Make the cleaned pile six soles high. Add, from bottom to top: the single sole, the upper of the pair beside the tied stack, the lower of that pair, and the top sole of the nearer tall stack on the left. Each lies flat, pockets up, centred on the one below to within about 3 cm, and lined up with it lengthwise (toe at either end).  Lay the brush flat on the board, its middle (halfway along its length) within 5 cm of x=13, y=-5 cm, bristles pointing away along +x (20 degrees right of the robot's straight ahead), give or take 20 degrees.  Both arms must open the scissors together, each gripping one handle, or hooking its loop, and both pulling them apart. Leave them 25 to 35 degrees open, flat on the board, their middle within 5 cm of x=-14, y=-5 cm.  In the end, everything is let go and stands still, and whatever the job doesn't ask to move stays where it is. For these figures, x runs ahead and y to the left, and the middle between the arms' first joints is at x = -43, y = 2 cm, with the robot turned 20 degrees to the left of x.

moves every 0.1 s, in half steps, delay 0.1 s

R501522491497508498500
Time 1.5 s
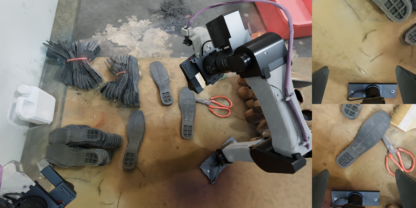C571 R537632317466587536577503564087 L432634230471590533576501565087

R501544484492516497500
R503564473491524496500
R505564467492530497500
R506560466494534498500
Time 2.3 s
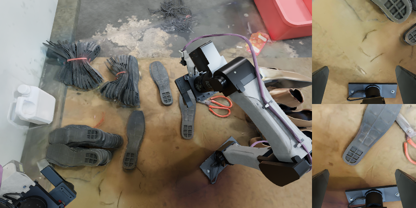C571 R537655309479593529589506546087 L432634230471590533576501565087

R505568470495538497500
R504566472495538497500
R506566473495538497500
R503568473495538497500
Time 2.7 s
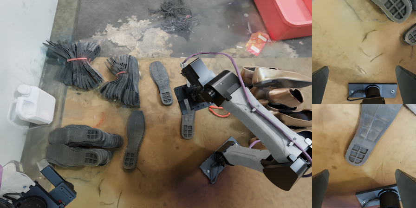C571 R538668303487596526595505530087 L432634230471590533576501565087

R503566473495538497500
R502564475495536497500
R503556478497534498500
R502548482497530498500
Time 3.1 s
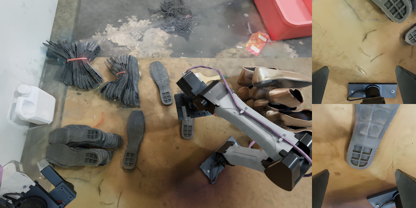C571 R538680297494598521599503513087 L432634230471590533576501565087

R502542487497524498500
R501534491499520497500
R501530491499516497500
R500524493501514496500
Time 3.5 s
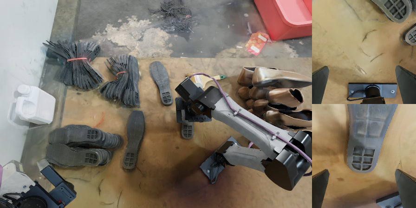C571 R539687294497598518600503502087 L432634230471590533576501565087

R501520496501510496500
R501520498501510496500
R501520498501508496500
R502520497501508496500
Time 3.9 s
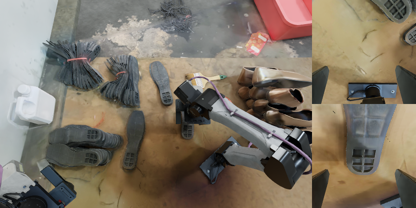C571 R539690293499599517600502497087 L432634230471590533576501565087

R501518498501508498500
R503512499501506498500
R502506501
R501504503
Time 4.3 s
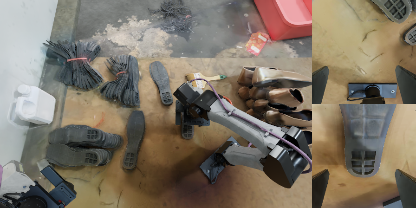C571 R539692292500599516600501494087 L432634230471590533576501565087

R501504503
R501504503
R501502503
R501502503
R501502503
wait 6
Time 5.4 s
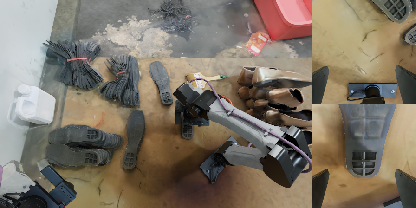C571 R538693292500599516600501493087 L432634230471590533576501565087

hold
hold
R502518501
R502530501
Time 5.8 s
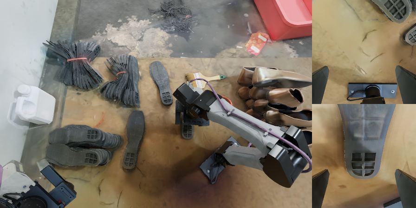C571 R538693293500599517600501493087 L432634230471590533576501565087

R504534498
R505522496
R503516499
R502516501
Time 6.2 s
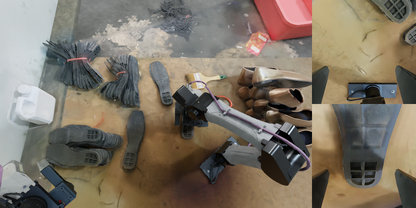C571 R539698293501599517600500493087 L432634230471590533576501565087

R503518499500502500500
R504518498
R503516499
R502516501
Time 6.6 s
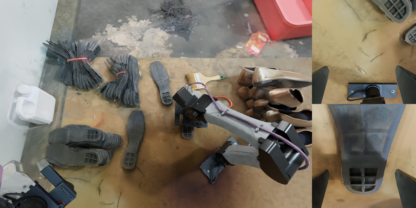C571 R539701293501599517600501493087 L432634230471590533576501565087

R502510501
R503504499
hold
hold
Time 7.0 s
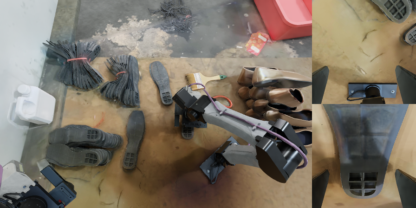C571 R539703292501599517600500493087 L432634230471590533576501565087

hold
R501500503500500500460
R501500503500500500460
R501500503500500500460
R499500502500500500460
